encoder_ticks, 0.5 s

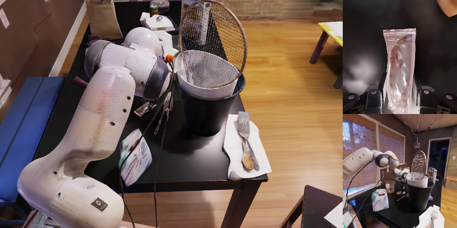R joints -16 51 20 -86 -11 124 -143, 663 20 25, -17 12 -98, 52 86 1, 37. Camera -227 -269 903, 69 13 -71, 19 -98 0
1861,2623,2276,1068,1921,3461,424,37

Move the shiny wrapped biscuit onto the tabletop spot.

1863,2620,2266,1043,1903,3484,418,6
